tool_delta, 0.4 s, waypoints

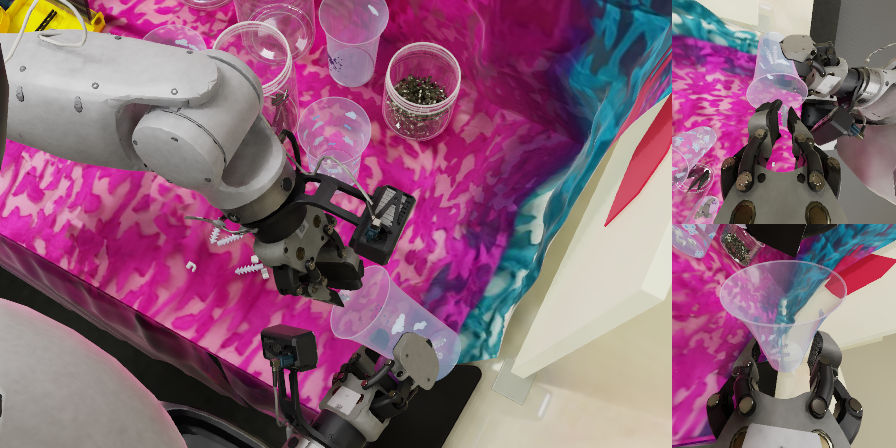R 73 831 147, 57 12 81, 55 -79 -27, 70. L 0 768 185, 46 79 -41, -38 -24 -89, 7. Camera 946, 0 95 32, 100 0 0

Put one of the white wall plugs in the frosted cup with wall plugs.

R500500500500500500459 L505497533499500500493
